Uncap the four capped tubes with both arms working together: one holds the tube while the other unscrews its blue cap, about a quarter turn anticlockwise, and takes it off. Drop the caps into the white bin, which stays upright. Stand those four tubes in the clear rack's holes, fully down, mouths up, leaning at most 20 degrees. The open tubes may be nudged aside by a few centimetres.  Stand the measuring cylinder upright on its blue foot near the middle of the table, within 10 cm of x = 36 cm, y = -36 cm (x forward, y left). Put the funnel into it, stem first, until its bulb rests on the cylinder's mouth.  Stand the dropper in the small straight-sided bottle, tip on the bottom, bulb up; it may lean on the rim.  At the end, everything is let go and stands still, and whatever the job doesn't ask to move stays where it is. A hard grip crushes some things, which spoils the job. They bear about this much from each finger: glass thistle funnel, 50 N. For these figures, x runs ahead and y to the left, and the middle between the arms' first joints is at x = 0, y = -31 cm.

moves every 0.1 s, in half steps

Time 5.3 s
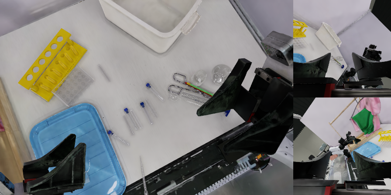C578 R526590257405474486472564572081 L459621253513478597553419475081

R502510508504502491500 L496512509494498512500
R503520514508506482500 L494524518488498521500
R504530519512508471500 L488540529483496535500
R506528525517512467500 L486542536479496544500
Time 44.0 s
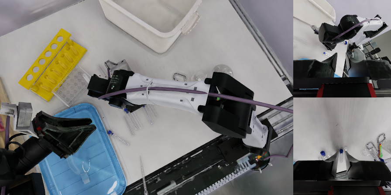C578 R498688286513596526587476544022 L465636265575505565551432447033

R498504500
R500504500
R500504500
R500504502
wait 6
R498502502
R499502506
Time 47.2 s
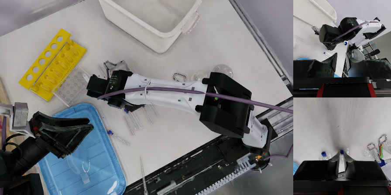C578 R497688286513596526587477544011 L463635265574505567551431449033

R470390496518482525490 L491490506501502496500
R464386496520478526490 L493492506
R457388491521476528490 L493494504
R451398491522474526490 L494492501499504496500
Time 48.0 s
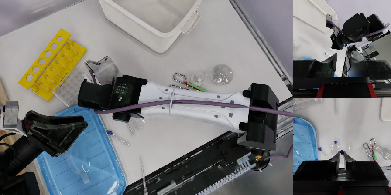C578 R487665283486591539581487557011 L460633266572503569551429451033

R434390497525476535490 L499494504499506496500
R433388495525476535490 L503494505499506496500
R437394496525478535490 L503496505502506498500
R435388494525478537490 L508496506
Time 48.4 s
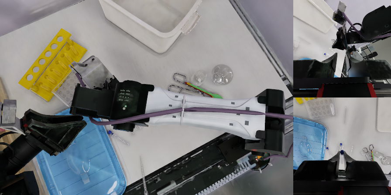C578 R479655282471585544576492565011 L460633267572503569550428451033

R435382492525476539490 L510498506
R435382494525478537490 L510500508
R435376492525476539490 L510500510
R437374494525478539490 L510500510
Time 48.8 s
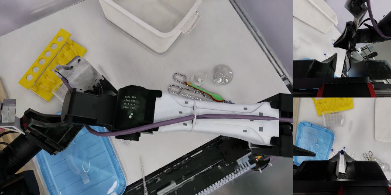C578 R472644280457577547569495572011 L460633267572502569549428451033

R441380493523478540490 L513498511
R454398496518484533490 L510498510
R458404495517486531490 L521498522
R462410496515488529490 L529500528
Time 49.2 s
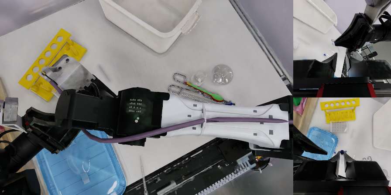C578 R467637280447570548564496577011 L461633268573502568549428451033

R464412494515488529490 L535500535
R468414493513488528490 L530498534
R472418492512492526490 L520498526
R476424493510494524490 L517498523
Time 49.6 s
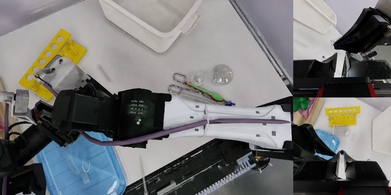C578 R465634280443567548561496579011 L465633272574503568548428450033

R480432494507496523490 L515498521
R483438496507496521490 L517498523
R485440497506496519490 L520498524
R487442497506498519490 L519498522
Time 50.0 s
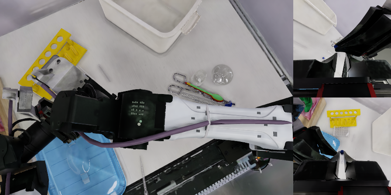C578 R463631279440564548560496580011 L467633274573503568549428451033

R487446497504498518490 L517496519
R491458496503498514490 L512496516
R494480499502500508490 L509496512
L508498508
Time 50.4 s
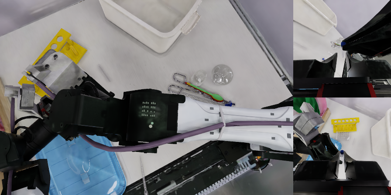C578 R462623279434557549560500580011 L468633275573503569549428451033

R500514500 L508498508
R500518500 L508498506
R502518498 L508498506
R502518498 L505498503
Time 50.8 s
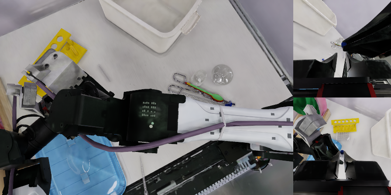C578 R462623279434557549560500580011 L469633276573503568549428450033

R502518500 L502496502
R502518500
R502518500
R502516500
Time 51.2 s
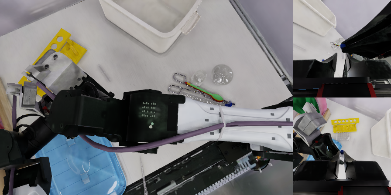C578 R462623279434557549560500580011 L469632276573502568549429449033

R500514500
R500510500
R500510500
R500510500
R500510500
R500508500
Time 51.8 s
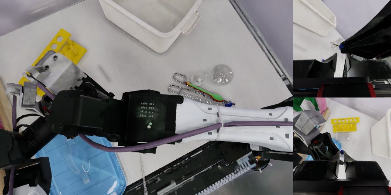C578 R462625279435558549560500580011 L469632276573502568549429449033

R502506500
hold
hold
hold
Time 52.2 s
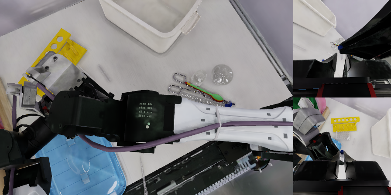C578 R462625279435559549560499580011 L469632276573502568549429449033

hold
hold
L500502500498500498466
L500502500498500498466
L500502500498500498479
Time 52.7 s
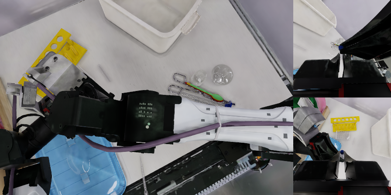C578 R462626279436559549560499580011 L469633276573502568549428450011

L502502500500500500490
R500496500491490506490 L500502500500500500490
R500496500484480512490 L500502500500500500490
R500496498476468520490
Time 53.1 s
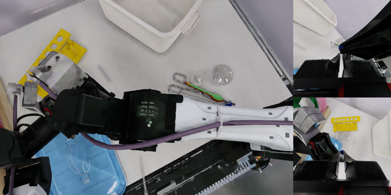C578 R462626279433559546558503581011 L469633276573503568548427451011

R499490494468458524490
R496488493467454526490 L500494500
R494488493469452526490 L498494498
R494488493469450528490 L496494499
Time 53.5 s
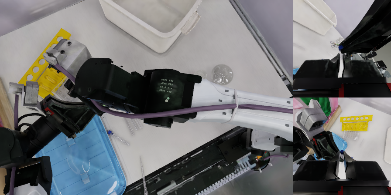C578 R462627279421556524542523588011 L469633276573503568548427451011

R494488493470450529490 L498496498
R494488493470450529490 L500496498
R496488493472450529490 L502496498
R496488493472450529490 L502496498
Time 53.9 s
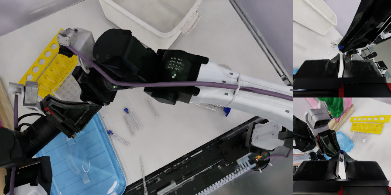C578 R462627279412548499522542588011 L469633276573503568548427451011

R496488493472450531490 L501496496
R496492493472450531490 L501498496
R496496493470450531490 L501502496
R497498495468452530490 L503504495
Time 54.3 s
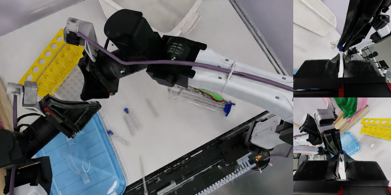C578 R462626279409536478501554584011 L469632276573502568549429449011

R497498495468452530490 L503504495
R495496495468452530490 L501504496
R493494497468452532490 L501504496
R494490499470454531490 L502502498
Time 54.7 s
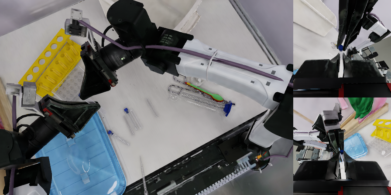C578 R461626279413517453476568570011 L469633276573502569549428450011

R494486501472454529490 L503500497
R494484501478460528490 L503500497
R493480504482466527490 L505500497
R491474506487472525490 L506498499
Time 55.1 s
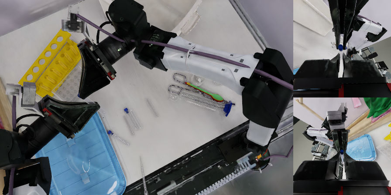C578 R460626279422501437459575552011 L468633276572502569549428451011

R492472508491478525490 L506496499
R490470509493482524490 L506498499
R488468511495486524490 L506498499
R487468513495490522490 L506500499
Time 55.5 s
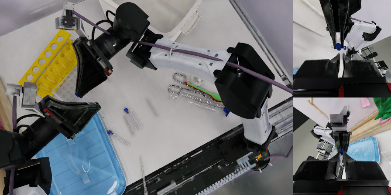C578 R458625280429491430449575542011 L470632276574502568548428450011

R494472508496488519490
R503470503500490516490 L489504507
R508468500503492514490 L488506509498494498490
R512472497507494511490 L488506509498494498490
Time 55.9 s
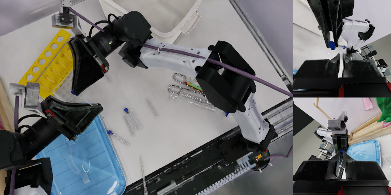C578 R457624281431485429445575537011 L471632275575502566547429448011

R508478500506496509490 L492506508
R507486503508498506490 L494506508
R505492503505498505490 L494508508
R501500504 L493508506
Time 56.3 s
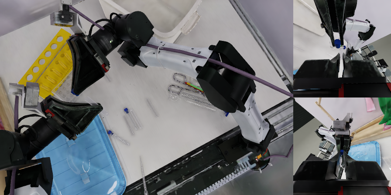C578 R457622280433485427442572538011 L471632275575501567548429448011

R501500506 L495506505
R499504506 L497502503
R499506506
R499506506
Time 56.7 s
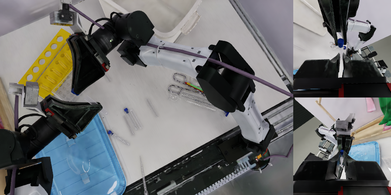C578 R458621280434485427441571539011 L470633276574502568548428450011

R499504504
hold
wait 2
R506500509501508496490 L490508509504492509490
R514498517501516496490 L478516519510484516490
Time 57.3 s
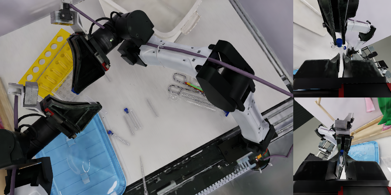C578 R458623281432486428443572539011 L469633276573502569549429450011

R528494531502526491490 L466524532514474526490
R540474540507534494490 L459530538518468533490
R546456547514540499490 L454534541519464537490
R547458553518544498490 L451536544519460539490
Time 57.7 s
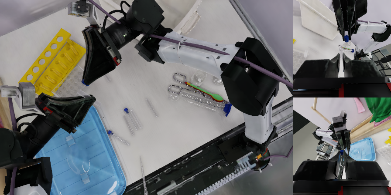C578 R464622288423491437453574547011 L464635282561504579565441452011

R548476559519546494490 L451536544520460541490
R552496566518550488490 L451538544520460541490
R557510571518548481490 L451532544520462541490
R562516572520546481490 L455528545522464540490
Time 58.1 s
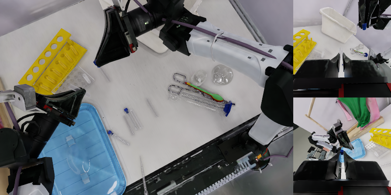C578 R472618299410498456468571563011 L455640288544507590582457464011

R549514552519534483490 L469516534518472533490
R552518548521530483490 L471510533520474532490
R556520547520528481490 L470508531520474532490
R553516543520524481490 L474506531519476530490
